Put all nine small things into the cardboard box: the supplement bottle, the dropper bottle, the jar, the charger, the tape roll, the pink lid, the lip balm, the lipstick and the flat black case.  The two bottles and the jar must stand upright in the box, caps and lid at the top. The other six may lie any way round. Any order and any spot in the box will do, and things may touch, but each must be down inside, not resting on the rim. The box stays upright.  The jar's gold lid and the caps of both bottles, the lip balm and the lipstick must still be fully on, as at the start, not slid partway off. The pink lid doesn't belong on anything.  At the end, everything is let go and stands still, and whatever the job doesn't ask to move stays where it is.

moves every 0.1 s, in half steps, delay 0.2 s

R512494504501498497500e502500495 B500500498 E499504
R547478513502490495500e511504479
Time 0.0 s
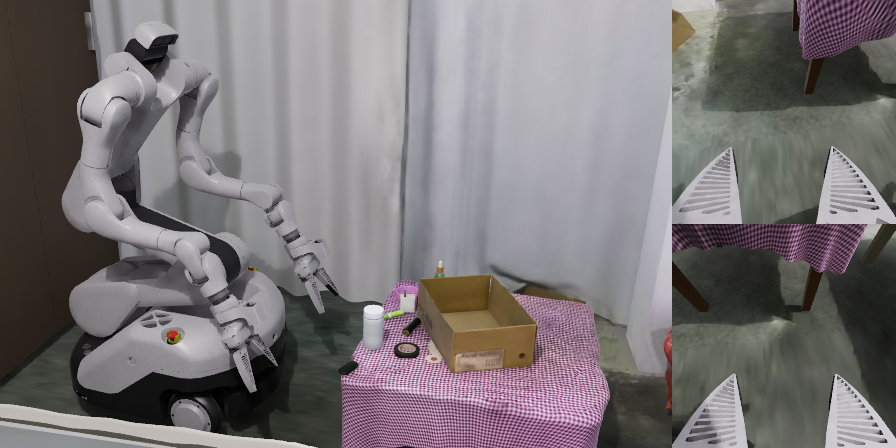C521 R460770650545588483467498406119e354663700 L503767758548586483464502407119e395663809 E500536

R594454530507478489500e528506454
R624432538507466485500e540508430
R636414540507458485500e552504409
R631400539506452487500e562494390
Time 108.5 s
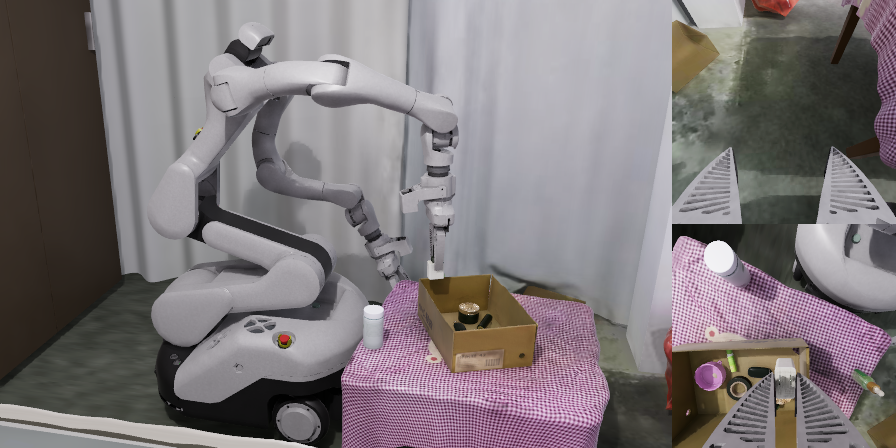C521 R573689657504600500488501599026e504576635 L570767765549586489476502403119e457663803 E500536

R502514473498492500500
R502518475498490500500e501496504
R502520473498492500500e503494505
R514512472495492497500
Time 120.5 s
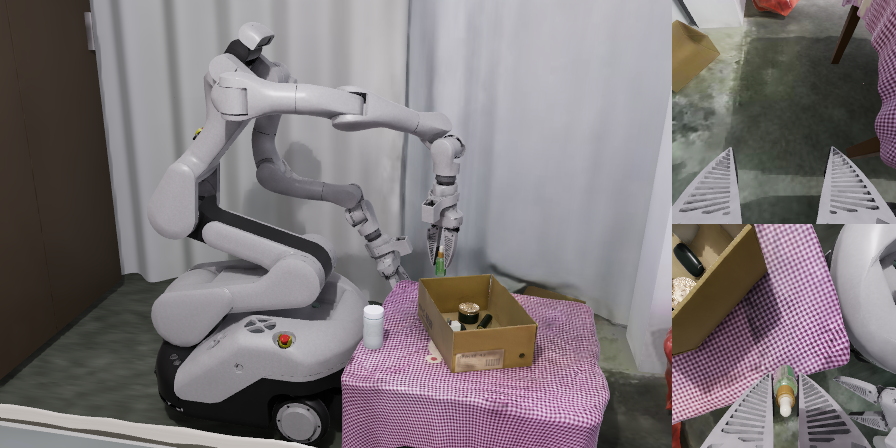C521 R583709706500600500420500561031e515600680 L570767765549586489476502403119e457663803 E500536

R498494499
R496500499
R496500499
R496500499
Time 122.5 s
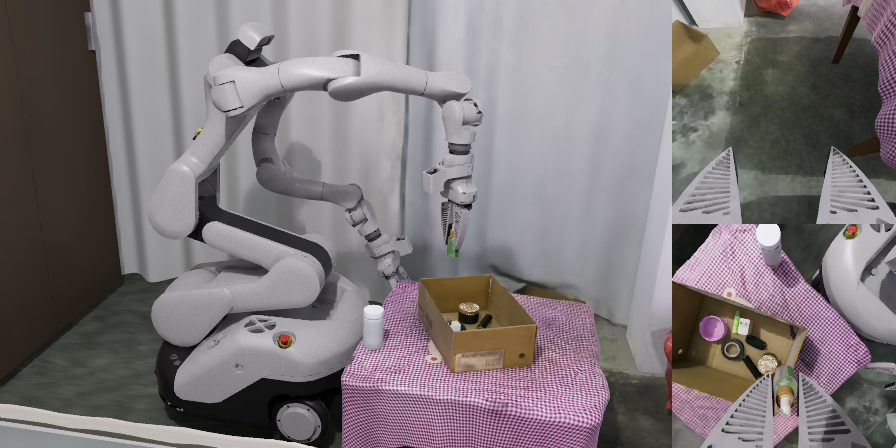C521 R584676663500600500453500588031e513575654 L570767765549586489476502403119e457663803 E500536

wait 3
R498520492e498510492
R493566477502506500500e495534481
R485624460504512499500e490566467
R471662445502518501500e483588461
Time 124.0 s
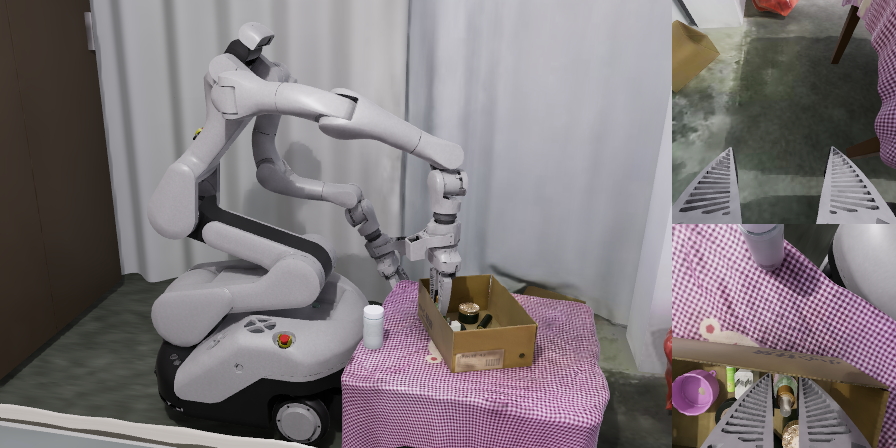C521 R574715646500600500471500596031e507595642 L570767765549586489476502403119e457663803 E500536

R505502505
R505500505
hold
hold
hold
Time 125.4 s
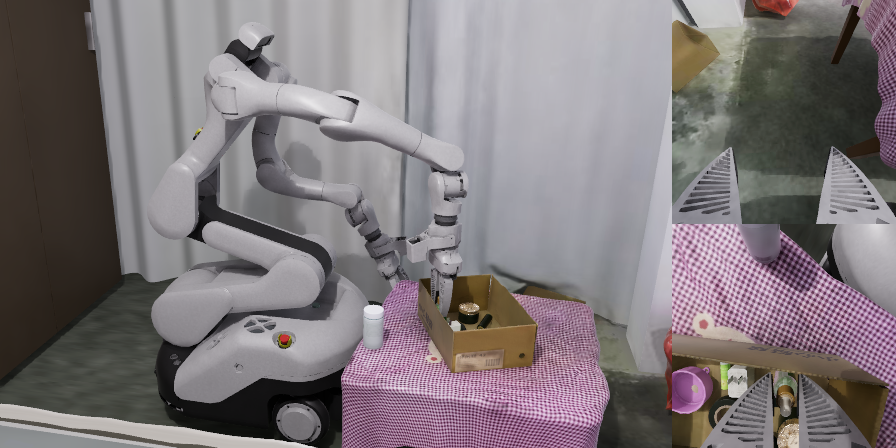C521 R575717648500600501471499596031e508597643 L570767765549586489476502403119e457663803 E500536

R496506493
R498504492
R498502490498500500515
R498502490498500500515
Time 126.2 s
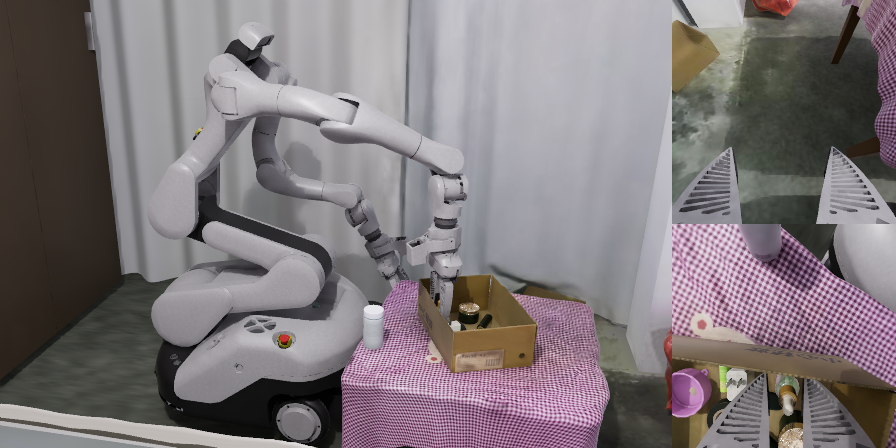C521 R575719647500600500471500596044e508598644 L570767765549586489476502403119e457663803 E500536

R502468501
R495470495
R493470496
R493468497
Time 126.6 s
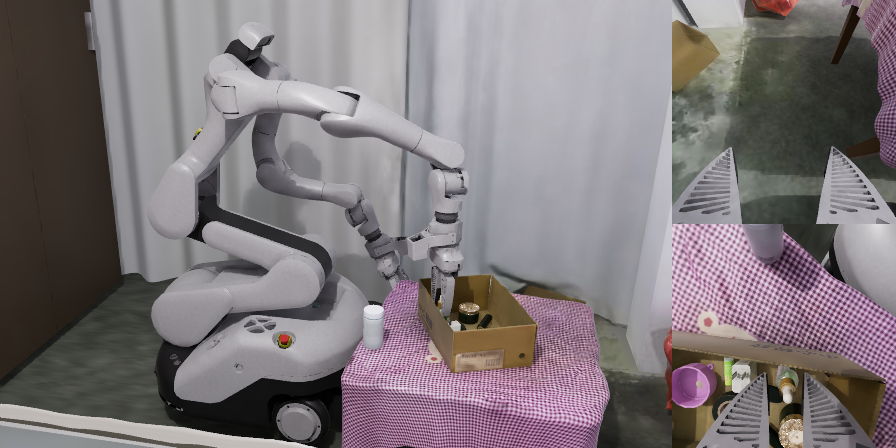C521 R576714647501600500470500595045e508594643 L570767765549586489476502403119e457663803 E500536

R494468499
R496476499
R496476499
R494472499e499466496
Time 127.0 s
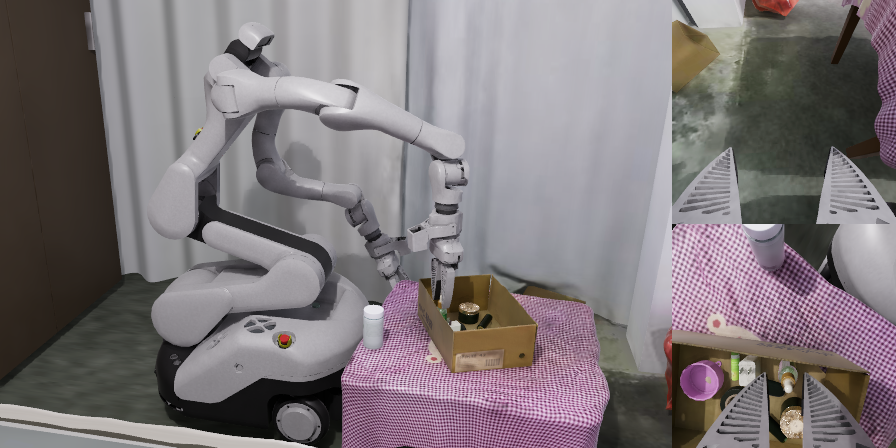C521 R576709647501600500470501595045e508589642 L570767765549586489476502403119e457663803 E500536

R494468499e499462496
R503466503
R501468504
R494470499
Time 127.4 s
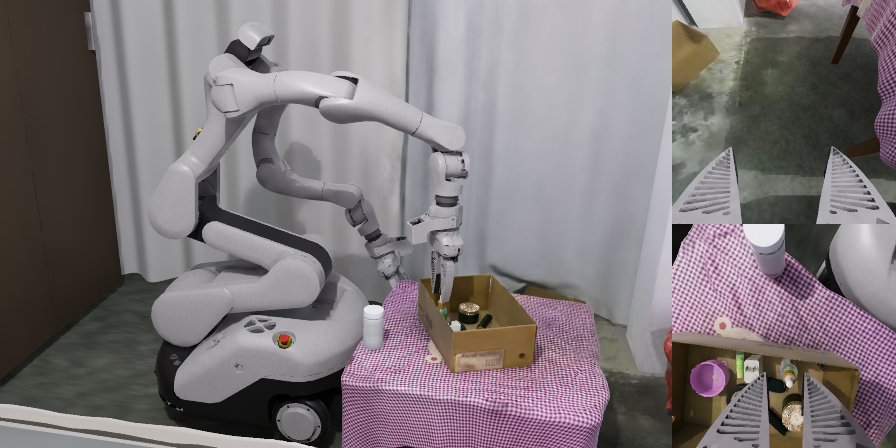C521 R575703646500600500470501595045e508584641 L570767765549586489476502403119e457663803 E500536

R491468498
R491468498
R492480500
R492492500e498478500
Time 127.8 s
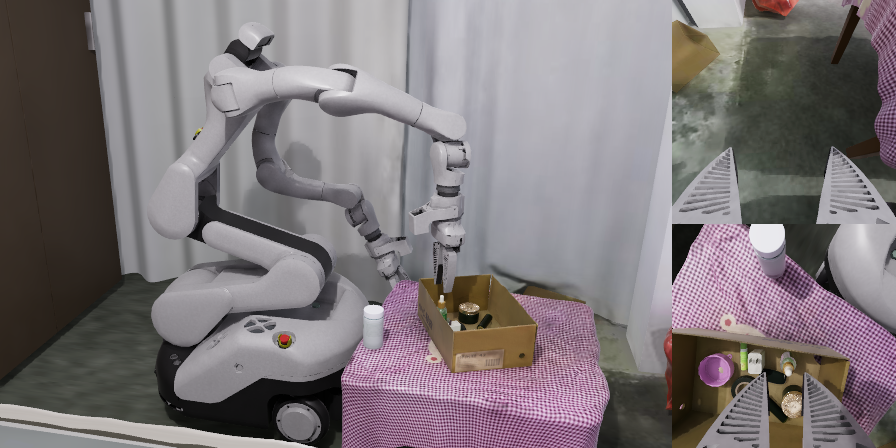C521 R576698647501600499470501595045e508581641 L570767765549586489476502403119e457663803 E500536

R490498500e500482502
R501496504
R497500505
R496502501
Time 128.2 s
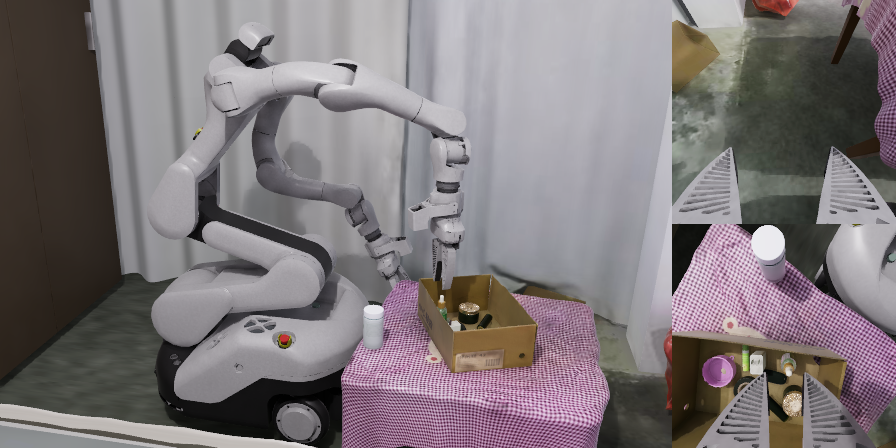C521 R575695646500600499470501595045e508578641 L570767765549586489476502403119e457663803 E500536

hold
hold
hold
hold
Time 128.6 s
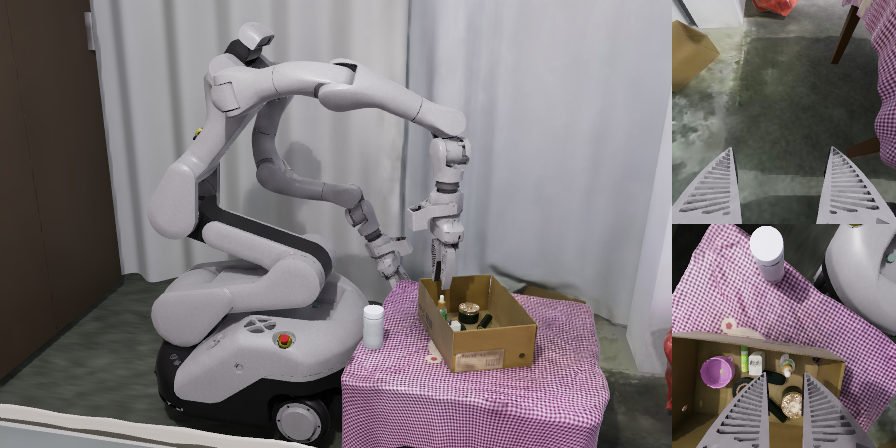C521 R575696646500600500470500595045e508578641 L570767765549586489476502403119e457663803 E500536

R501498498e497496495
R503498487501504496500e491490486
R506496472500508492500e481484470
R506494457499514488500e470478458
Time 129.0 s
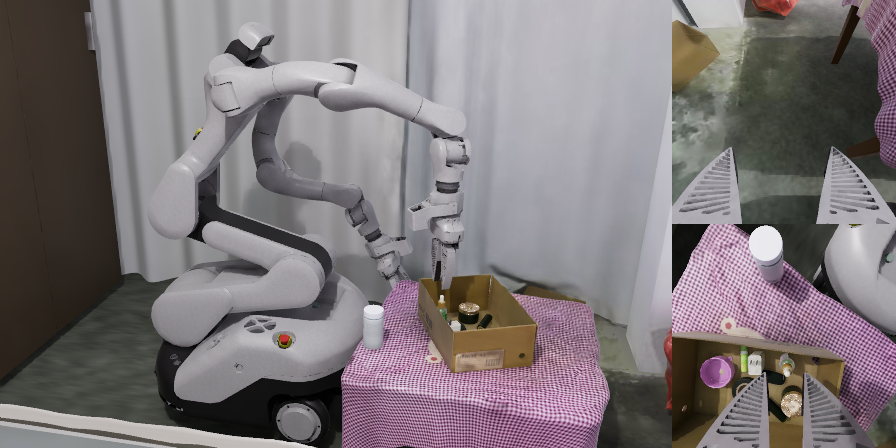C521 R575696646501600500471500596045e507577640 L570767765549586489476502403119e457663803 E500536

R505492450501520485500e461474449
R501488442500526484500e449472442
R494486438500534484500e440474438
R481486437503540485500e432474438
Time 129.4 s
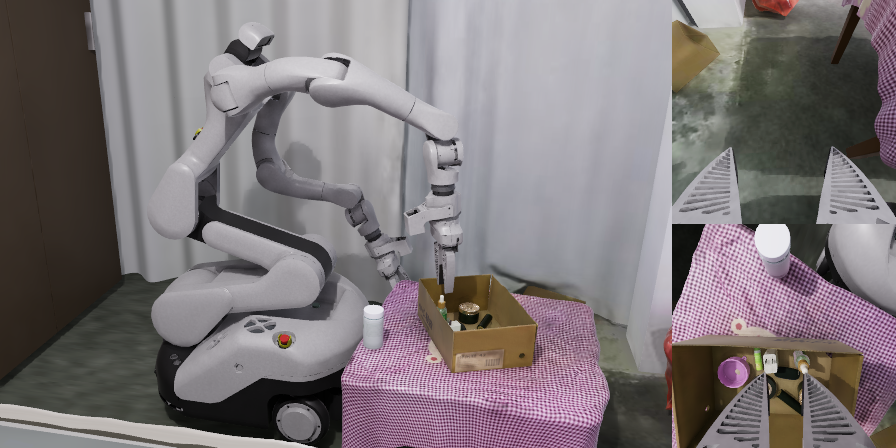C521 R576695638509600500482502598045e501573632 L570767765549586489476502403119e457663803 E500536

R467486436503546487500e424478438
R453488441504550489500e418482441
R435492451505552495500e415488446
R420496465506554501500e415496452
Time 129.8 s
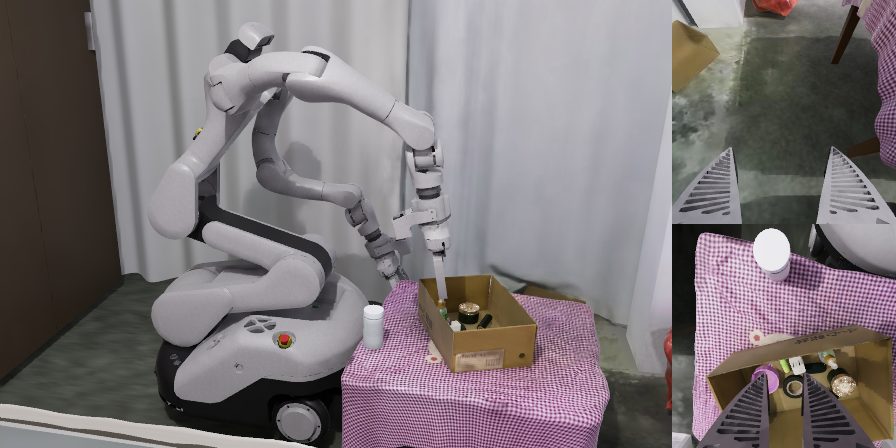C521 R572693626518598496512502599045e488569621 L570767765549586489476502403119e457663803 E500536

R405500481509552504500e416504458
R395504500511548510500e418508466
R395502516511544514500e428512474
R401504525509538514500e438514480
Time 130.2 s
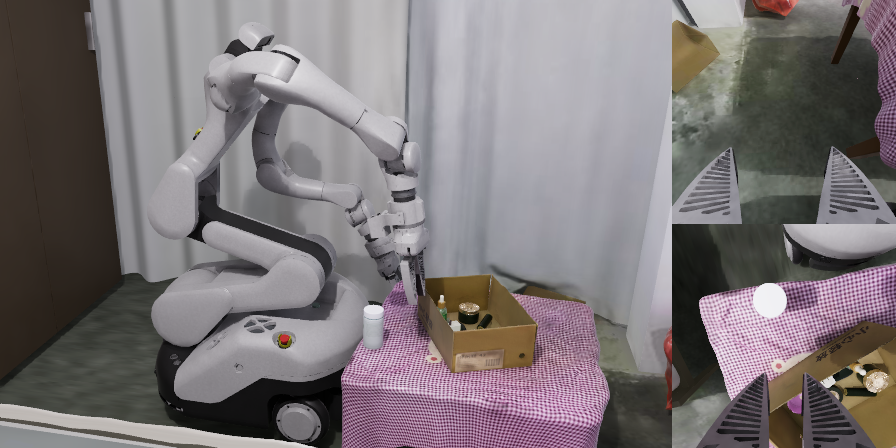C521 R557693619516599493544499590045e474568612 L570767765549586489476502403119e457663803 E500536

R415502530509530514500e449514485
R435500530509520512500e463512490
R459500520506512507500e476508495
R482500510e489502496
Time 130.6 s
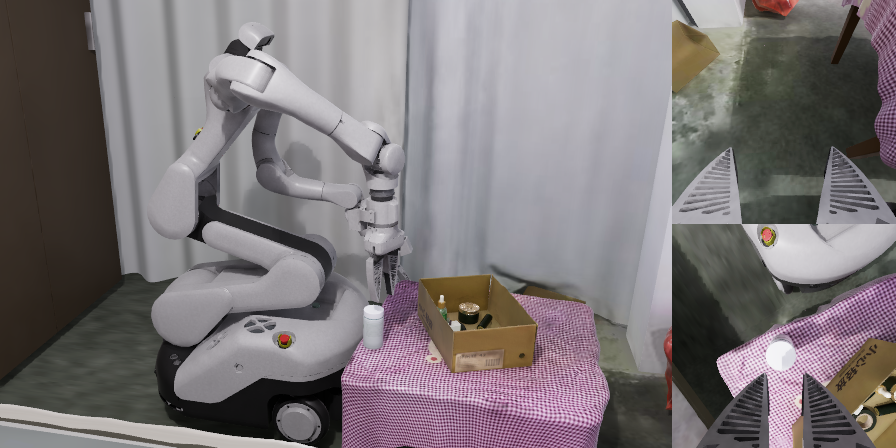C521 R536694623503600497567500574045e462570608 L570767765549586489476502403119e457663803 E500536

R495500503
hold
hold
hold
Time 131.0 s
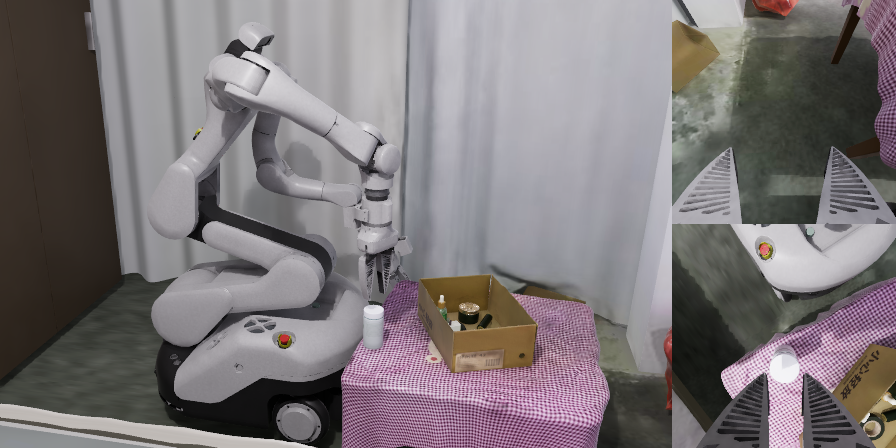C521 R532694626501600500571500570045e459571607 L570767765549586489476502403119e457663803 E500536

R496512501500500500528
R496524501500500500528
R496532501500498502515
R498534499e503530497
R501528496e500532498
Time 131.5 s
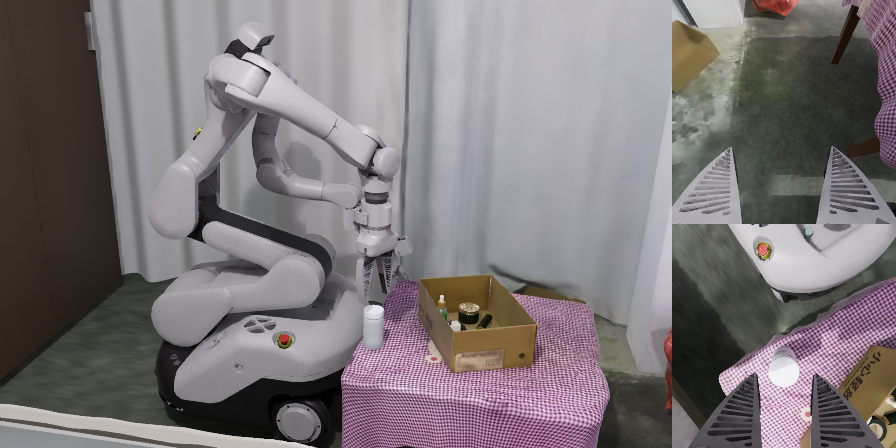C521 R531696626500600501572499570070e459572607 L570767765549586489476502403119e457663803 E500536

R487536497
R495532495
R501532496
R503524495
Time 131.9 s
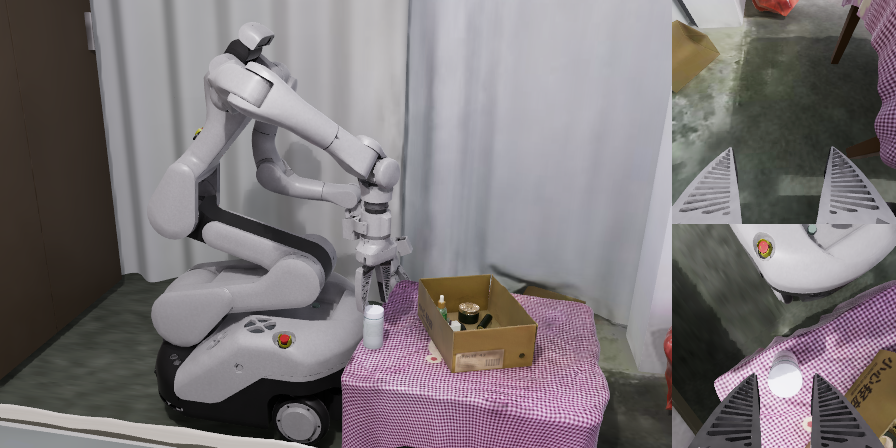C521 R530701627499600501571500570071e460576607 L570767765549586489476502403119e457663803 E500536

R503518495
R505516495
R505512495
R505508497
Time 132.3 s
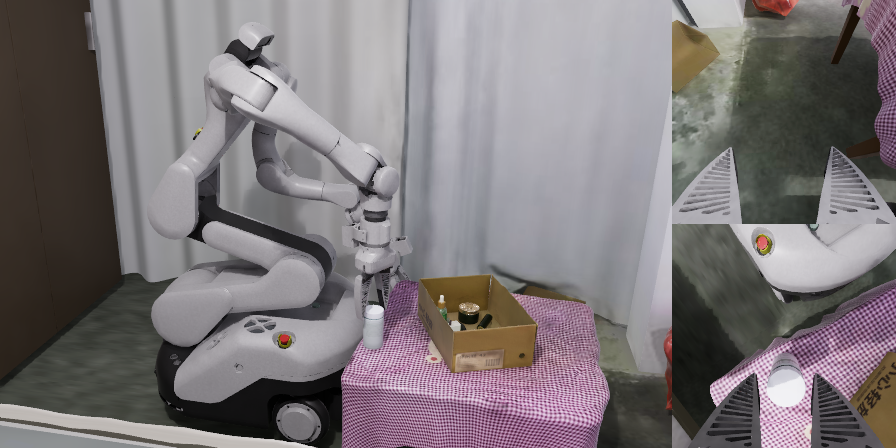C521 R530707627499600501571500570071e462578607 L570767765549586489476502403119e457663803 E500536

R507504496
R505502495e496510499
R505502495498500499494e494510499
R499504496498500500494
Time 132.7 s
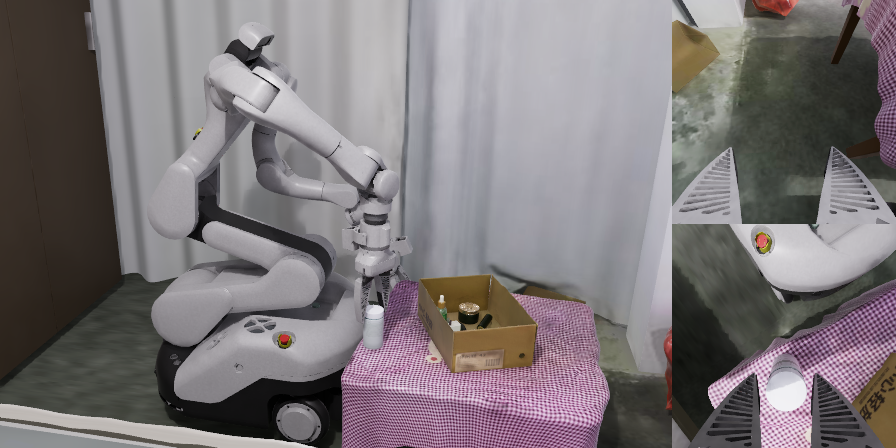C521 R530708627499600501571500570071e462579607 L570767765549586489476502403119e457663803 E500536

R501502498500498498488
R501500498500498498488
R500500500500498500488
R500500500500498500488
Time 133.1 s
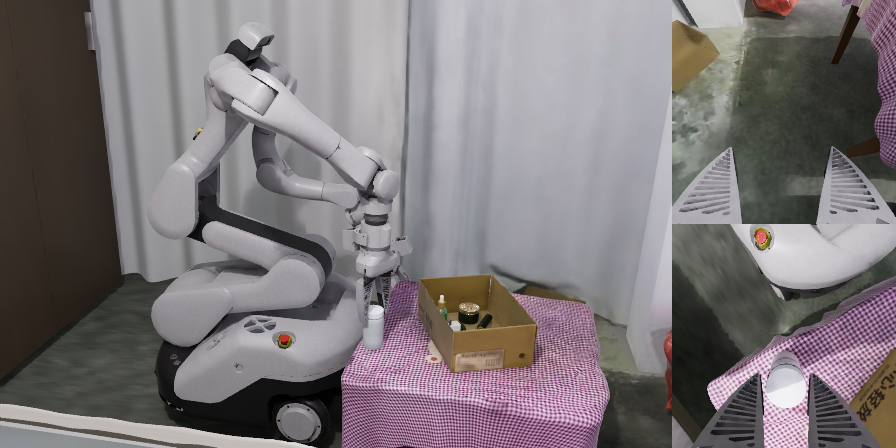C521 R531709626500600500572500570058e462580607 L570767765549586489476502403119e457663803 E500536

R500488500500500500488
R502476500500500500488
R500468502500500500494
R499466506502500500494
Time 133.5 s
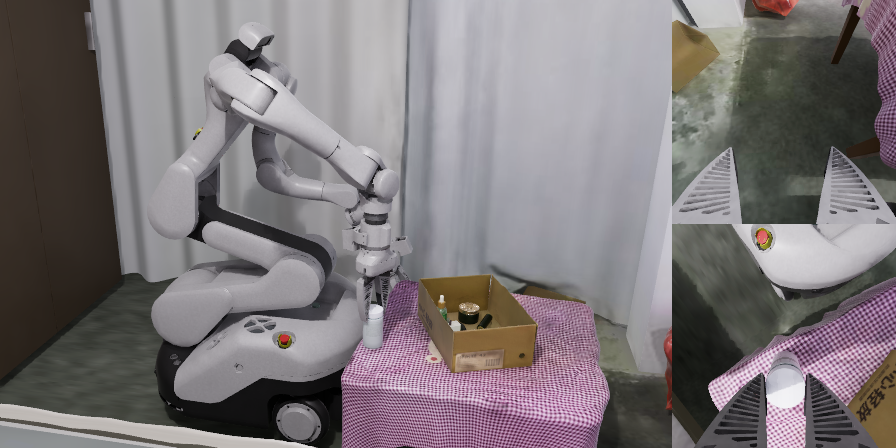C521 R531708626500600500571500570052e461580607 L570767765549586489476502403119e457663803 E500536

R499468504502500500494
R497470505502500500504
R497470505
R497476505
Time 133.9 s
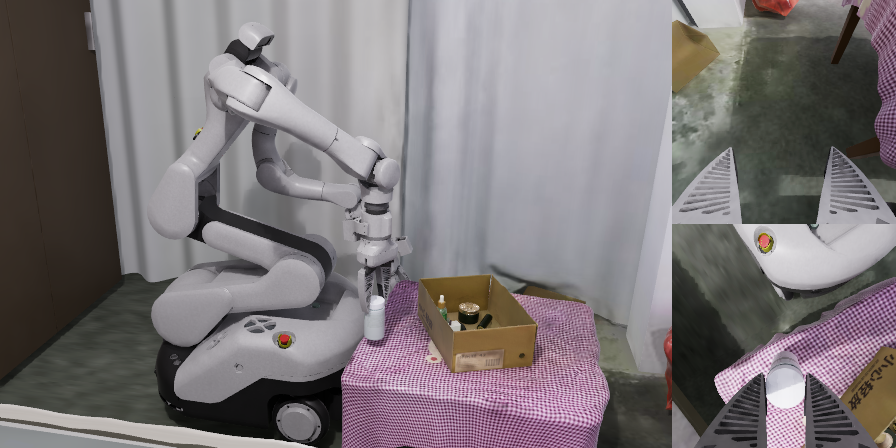C521 R531702625500600499571500571052e459578607 L570767765549586489476502403119e457663803 E500536

R497476505
R495474505
R495470505
R495470505
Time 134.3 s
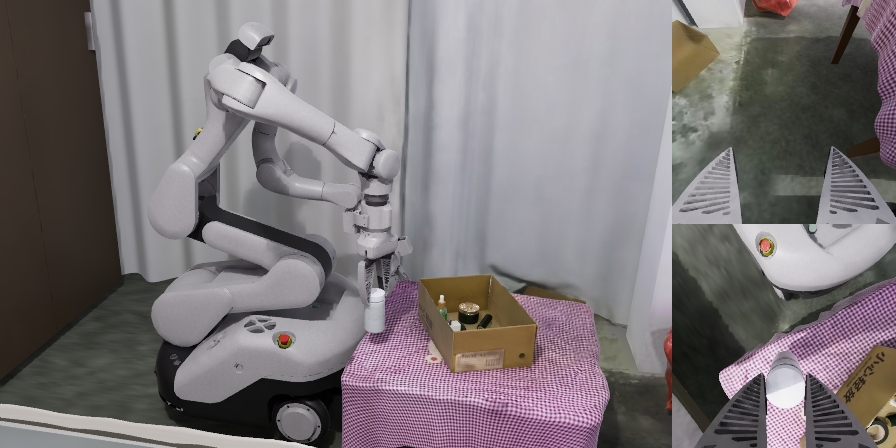C521 R531696625501600499571500571052e457576606 L570767765549586489476502403119e457663803 E500536

R497470505e496482501
R497470505e498478500
R503464505
R501472506
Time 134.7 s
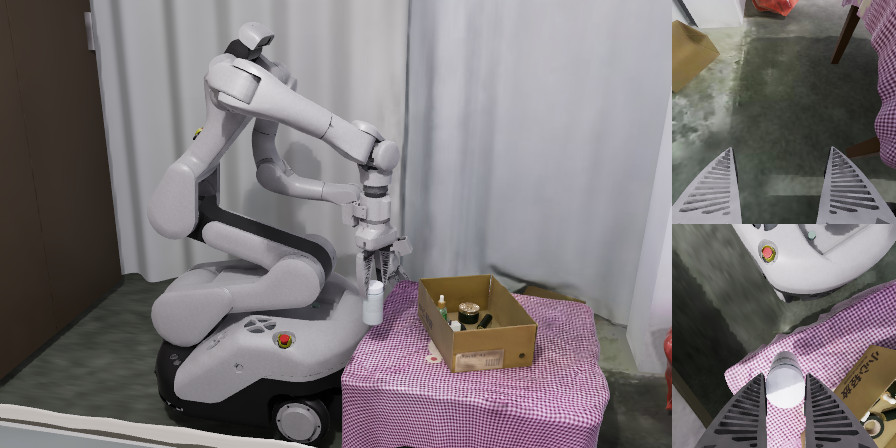C521 R530691625500600500571500570052e456575606 L570767765549586489476502403119e457663803 E500536

R499488504
R497498505
R495500505
R495500503
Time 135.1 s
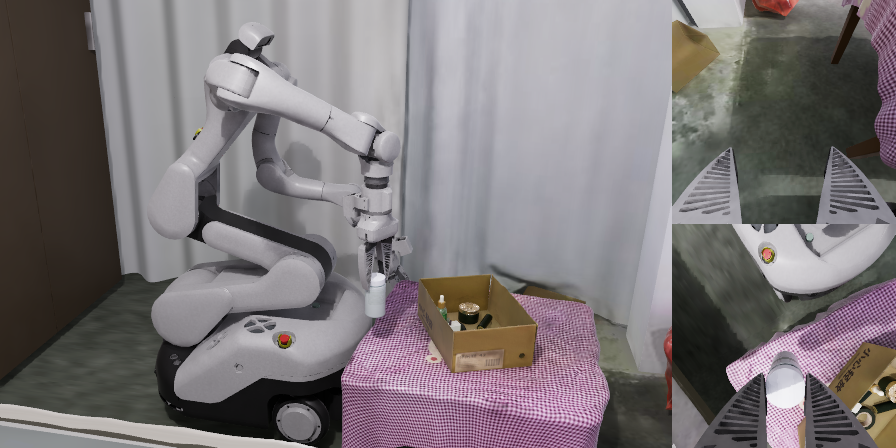C521 R531686625501600500571500571052e455572606 L570767765549586489476502403119e457663803 E500536

R495500503
R495500503
R497500503
hold
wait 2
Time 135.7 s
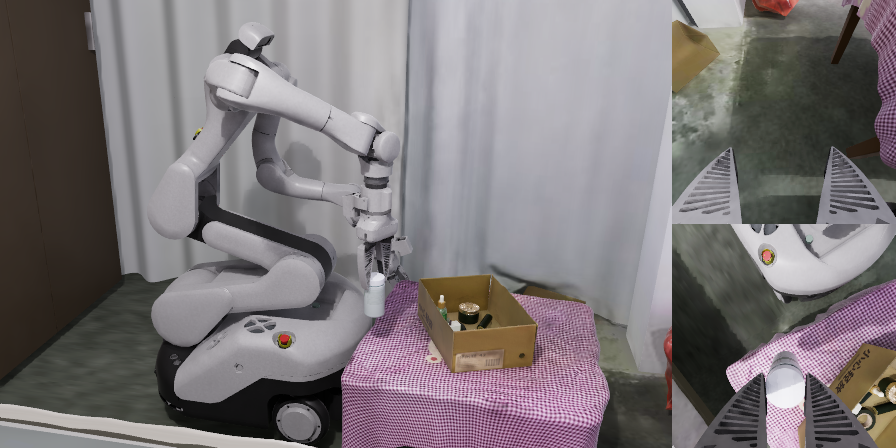C521 R531686626501600500571499571052e456572607 L570767765549586489476502403119e457663803 E500536

R513496493496504501500e513494503
R550482476492514500500e541484509
R604464461485528495500e578476519
R638454474482536494500e609476534
R656456519486538493500e631486551
R654470577495536495500e640504570
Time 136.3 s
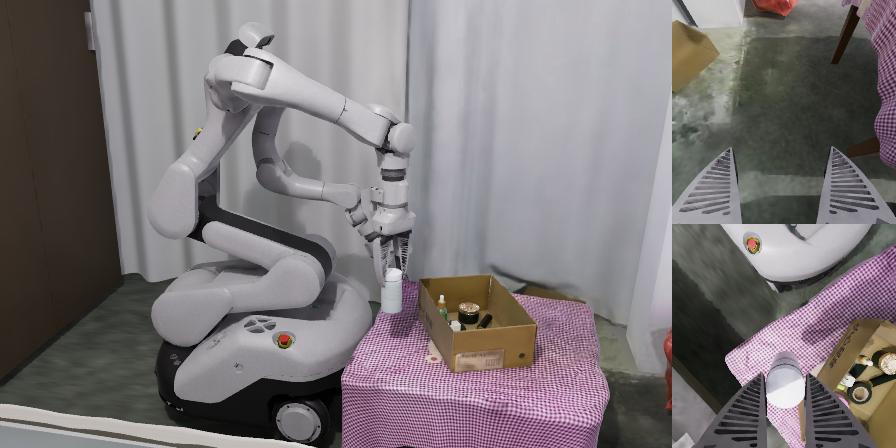C521 R545680622502600494580502560052e466570610 L570767765549586489476502403119e457663803 E500536

R633488627504534499500e634522581
R598504654511530504500e617534586
R561514648514524507500e588536576
R530516602510514506500e553528551
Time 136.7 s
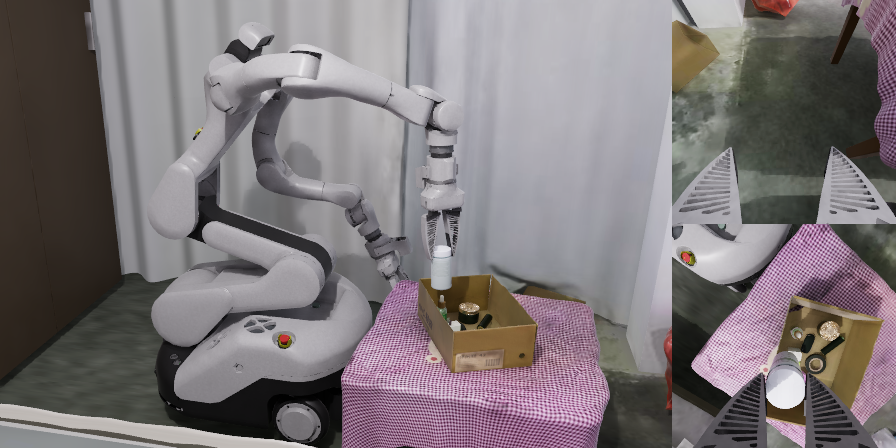C521 R572672636504600493592499540052e489569620 L570767765549586489476502403119e457663803 E500536

R510512543505506503500e522514522
R502506510
hold
hold
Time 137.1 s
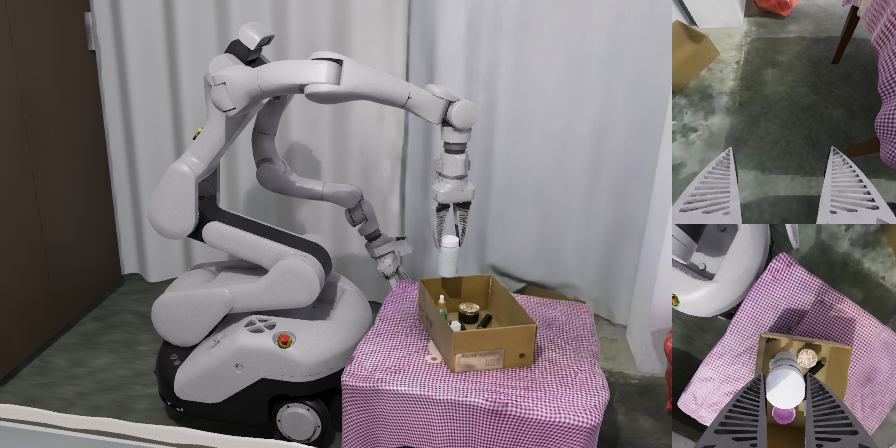C521 R580674658500600500596500529052e501574631 L570767765549586489476502403119e457663803 E500536

hold
hold
hold
hold
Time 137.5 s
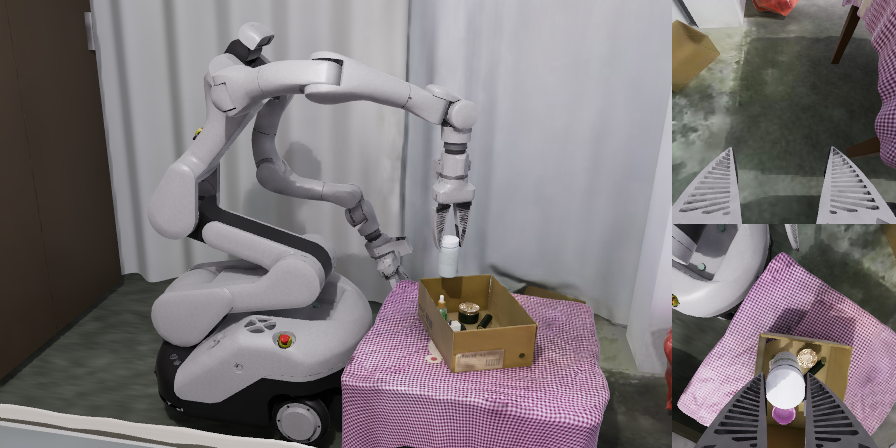C521 R581674658500600500596500529052e501574631 L570767765549586489476502403119e457663803 E500536

R502508500
R502518501
R502528500
R501530498e506492509
R499532496e507488511
R507518504
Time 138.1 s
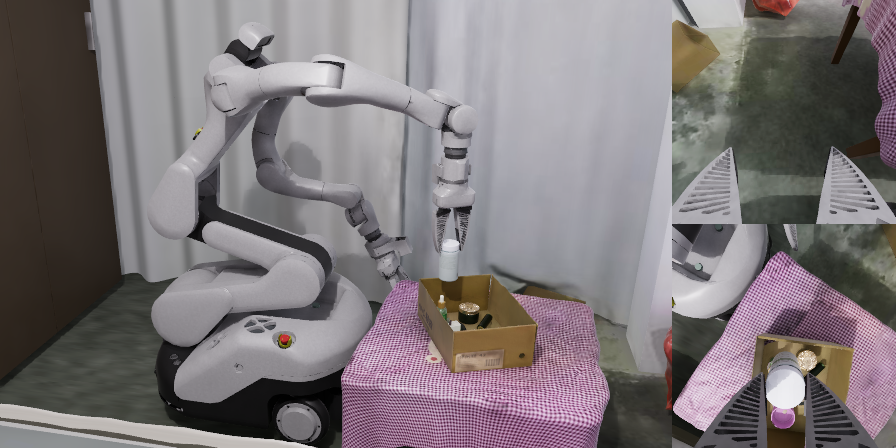C521 R581677658500600501596500529052e501575631 L570767765549586489476502403119e457663803 E500536

R505522503
R500530502
R498524500
R498524499e504496507
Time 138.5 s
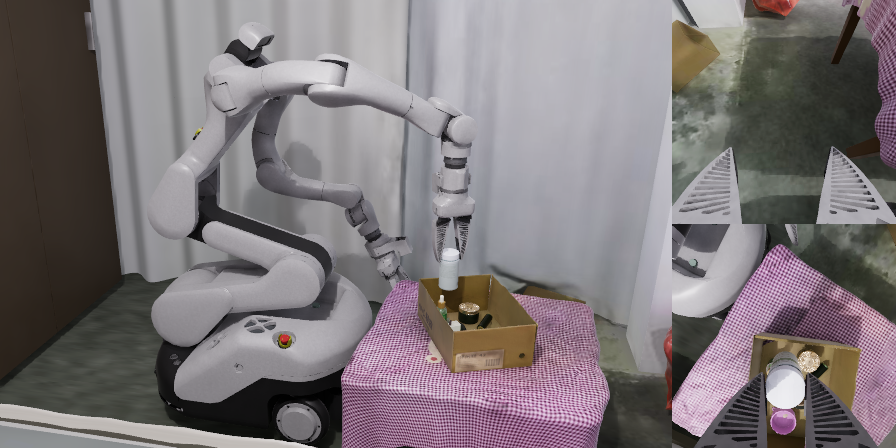C521 R581684658500600500596500528052e502575633 L570767765549586489476502403119e457663803 E500536

R500528498e506498509
R505522505
R503524503
R498532500
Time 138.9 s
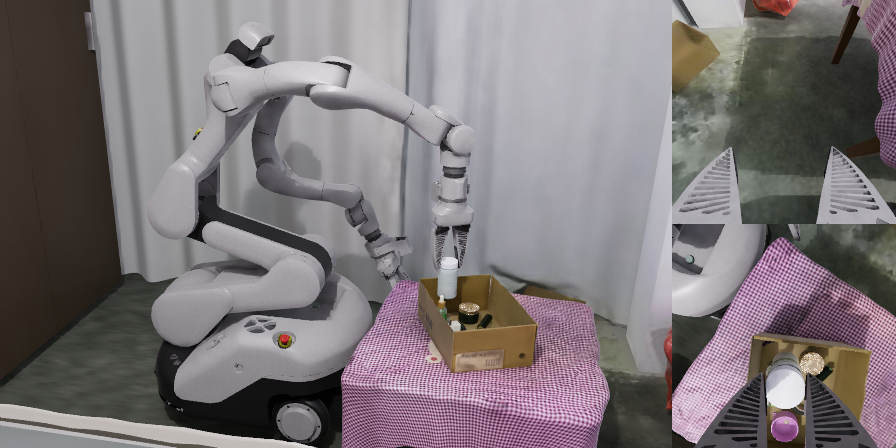C521 R581689658500600500596500528052e503577634 L570767765549586489476502403119e457663803 E500536

R498532500
R498524499
R497524497
R499528496
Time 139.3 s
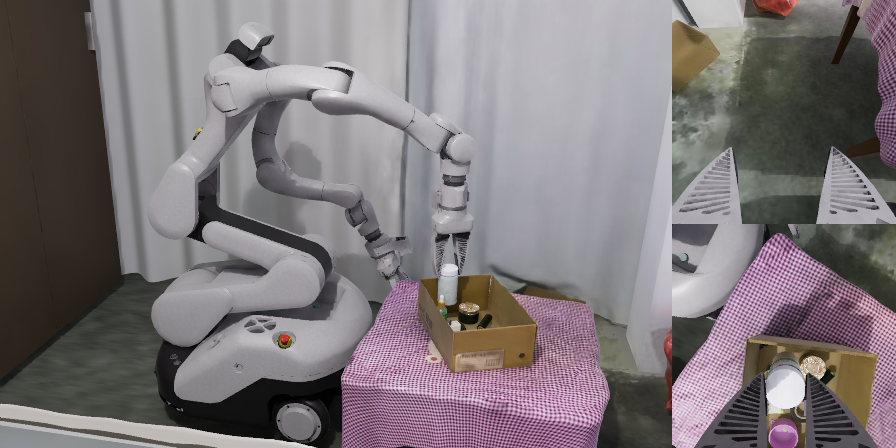C521 R581695658500600501596500528052e504579635 L570767765549586489476502403119e457663803 E500536

R499532496e506508509
R499530496e507508511
R501524506
R499524504
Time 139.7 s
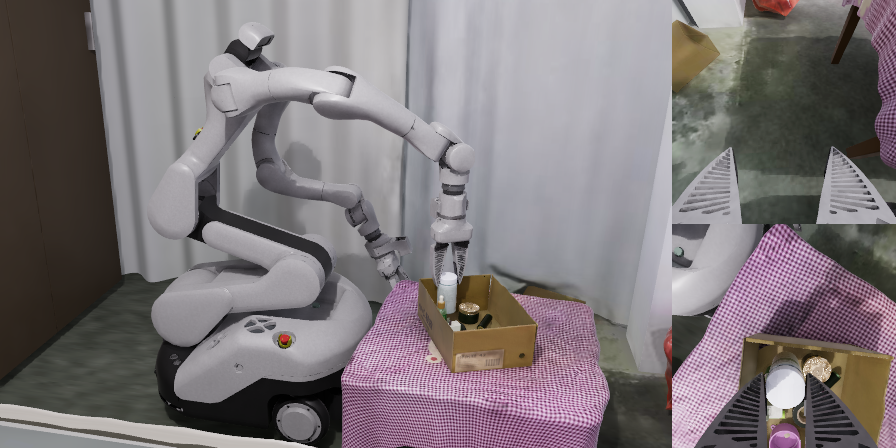C521 R581700657500600500596500528052e505582636 L570767765549586489476502403119e457663803 E500536

R499524502
R498516500
R498514500
R500514500
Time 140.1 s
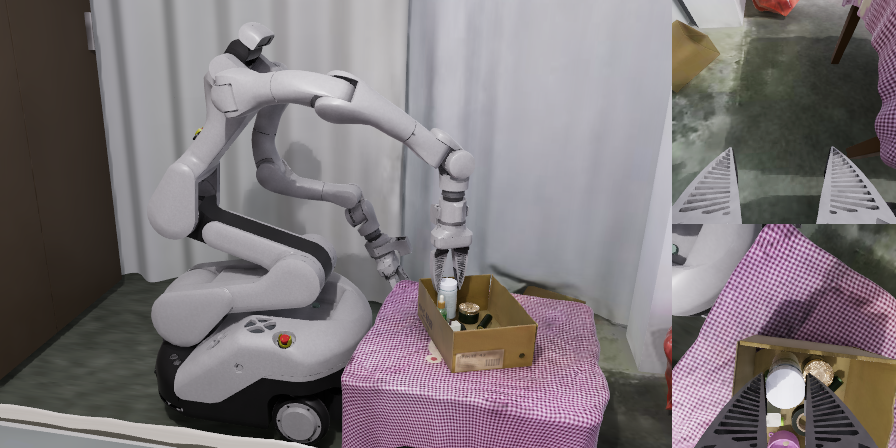C521 R581704658500600500596500528052e506584637 L570767765549586489476502403119e457663803 E500536

R500512498
R500508498
R500504498
hold
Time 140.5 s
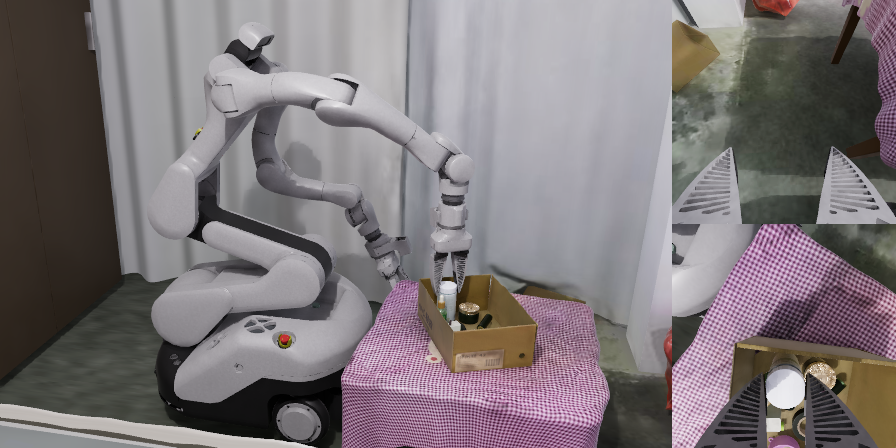C521 R581707658500600501596500528052e506586637 L570767765549586489476502403119e457663803 E500536

R500502498498498499515
R500502498498498499515
R501500496498498500511
R503498495
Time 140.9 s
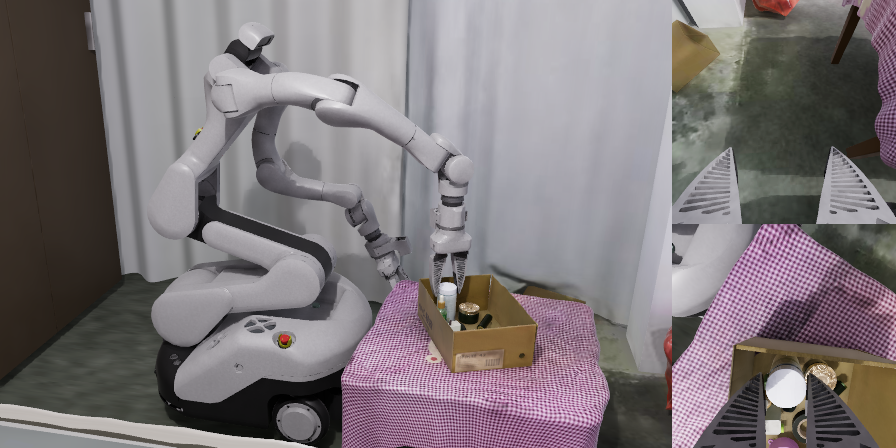C521 R581708658500600501596500528059e506586637 L570767765549586489476502403119e457663803 E500536

R500488500
R499476502
R500468500
R501466498
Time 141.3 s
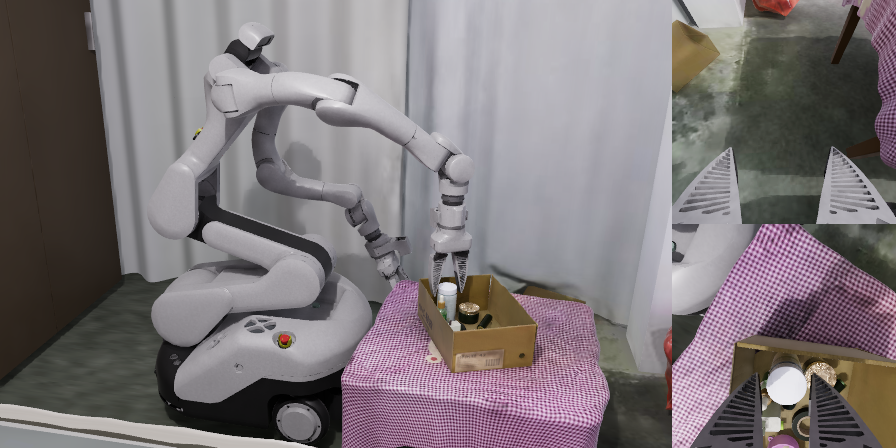C521 R581707658500600500596500529065e506586638 L570767765549586489476502403119e457663803 E500536

R501474498
R500486500
R499494502
hold
